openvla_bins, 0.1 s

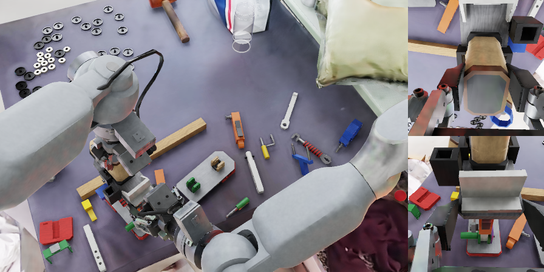R -132 130 909, -59 -27 76, 73 -57 37, 66. L -178 53 884, -12 43 90, -73 58 -37, 42. Camera 1030, 0 -55 -84

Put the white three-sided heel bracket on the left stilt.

128 128 128 128 128 128 134 129 129 127 128 128 128 73
